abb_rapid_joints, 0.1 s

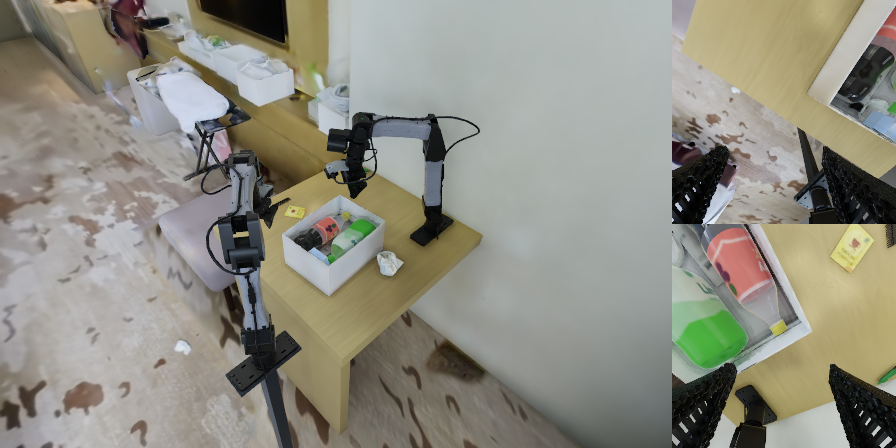R joints 45 98 101 -86 0 -17, 226 -165 208, 8 9 -99, 88 -47 3, 93. L joints -36 105 112 -88 0 23, 293 190 220, 12 -9 -99, -86 -51 -6, 93. Camera -546 628 1040, 54 -51 -67, -68 -73 0
T_ROB_R: MoveAbsJ [45.4,97.8,100.8,-86.0,-0.1,-16.6], vmax, fine, tool0;
T_ROB_R: g_MoveTo 93.3;
T_ROB_L: MoveAbsJ [-35.7,104.8,112.2,-88.5,0.3,22.9], vmax, fine, tool0;
T_ROB_L: g_MoveTo 93.4;

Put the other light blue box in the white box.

T_ROB_R: MoveAbsJ [44.7,95.2,100.6,-88.6,0.1,-17.3], vmax, fine, tool0;
T_ROB_R: g_MoveTo 93.6;
T_ROB_L: g_MoveTo 93.9;
